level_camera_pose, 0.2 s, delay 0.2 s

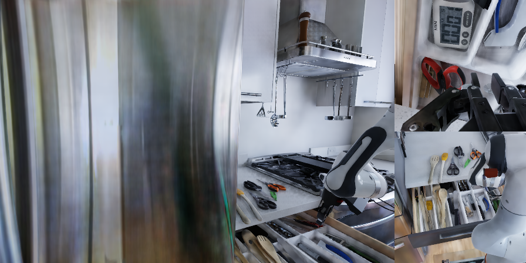R 559 470 803, -11 96 27, -78 9 -62, 22. Camera 427, 0 10 99, 100 -2 0
R640618451489596527422509438022

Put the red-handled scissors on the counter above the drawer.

R639618458484593533427511433022
